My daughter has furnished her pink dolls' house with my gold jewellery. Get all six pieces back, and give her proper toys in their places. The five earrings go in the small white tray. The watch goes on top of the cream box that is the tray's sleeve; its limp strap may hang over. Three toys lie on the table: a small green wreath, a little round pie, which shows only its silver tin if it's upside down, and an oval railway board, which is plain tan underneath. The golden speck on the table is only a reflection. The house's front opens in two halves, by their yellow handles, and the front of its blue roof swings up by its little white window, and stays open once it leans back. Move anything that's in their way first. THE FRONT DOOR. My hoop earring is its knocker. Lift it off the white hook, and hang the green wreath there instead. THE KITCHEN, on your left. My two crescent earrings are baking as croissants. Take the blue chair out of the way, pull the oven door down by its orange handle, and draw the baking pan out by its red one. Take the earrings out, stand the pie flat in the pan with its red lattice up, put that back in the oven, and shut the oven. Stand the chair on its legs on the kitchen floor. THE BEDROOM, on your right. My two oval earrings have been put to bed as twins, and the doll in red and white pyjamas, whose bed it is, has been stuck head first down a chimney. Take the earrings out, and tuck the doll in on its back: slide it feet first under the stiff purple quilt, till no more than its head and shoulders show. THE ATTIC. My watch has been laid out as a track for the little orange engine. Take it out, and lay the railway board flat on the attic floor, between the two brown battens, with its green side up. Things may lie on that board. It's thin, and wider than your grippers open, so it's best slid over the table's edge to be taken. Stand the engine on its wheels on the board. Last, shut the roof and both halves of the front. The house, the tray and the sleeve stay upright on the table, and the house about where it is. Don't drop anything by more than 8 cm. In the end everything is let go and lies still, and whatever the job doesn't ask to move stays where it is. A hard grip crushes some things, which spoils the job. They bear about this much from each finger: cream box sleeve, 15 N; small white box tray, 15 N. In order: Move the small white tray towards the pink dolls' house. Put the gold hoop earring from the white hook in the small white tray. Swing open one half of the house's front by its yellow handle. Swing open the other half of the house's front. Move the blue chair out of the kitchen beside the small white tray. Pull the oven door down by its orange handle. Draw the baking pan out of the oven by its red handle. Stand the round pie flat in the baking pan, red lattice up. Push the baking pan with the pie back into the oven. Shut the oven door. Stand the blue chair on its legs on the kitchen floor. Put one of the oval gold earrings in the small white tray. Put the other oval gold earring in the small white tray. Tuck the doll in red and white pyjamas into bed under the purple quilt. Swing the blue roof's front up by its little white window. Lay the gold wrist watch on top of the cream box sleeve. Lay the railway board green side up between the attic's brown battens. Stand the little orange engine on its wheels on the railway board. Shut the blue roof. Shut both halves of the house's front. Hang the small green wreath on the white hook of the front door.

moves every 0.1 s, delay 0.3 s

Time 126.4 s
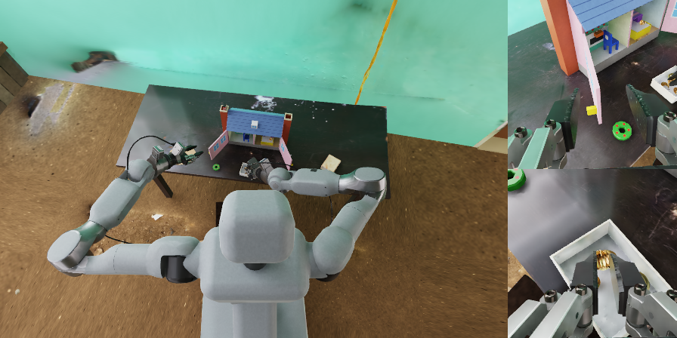C562 R492813417455571553576499565014e610726353 L441771420560550563572500431040e364718288

R496498502501499500514e499505499
R496496501501499501514e500505499
R496494502501500501510
R496494502
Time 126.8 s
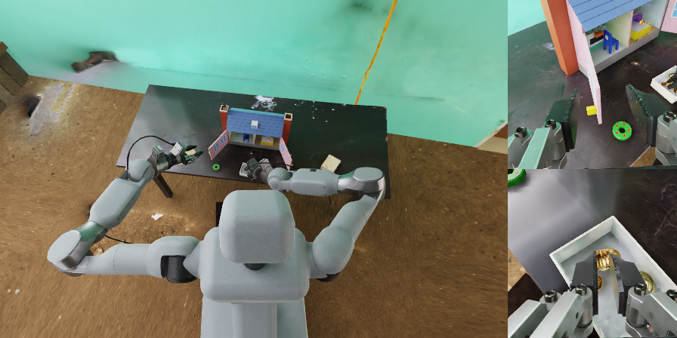C562 R492815417454572552575500566017e609727353 L441771420560550563572500431040e364718288

R495494502
R496495502
R498497502
R499498501
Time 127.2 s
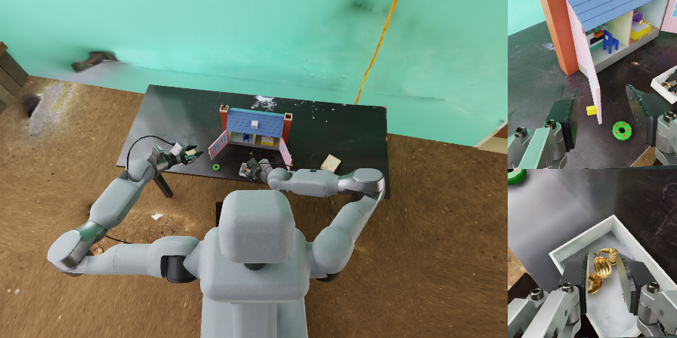C562 R492814417454572552575500566027e609728353 L441771420560550563572500431040e364718288

R500498501
hold
hold
hold
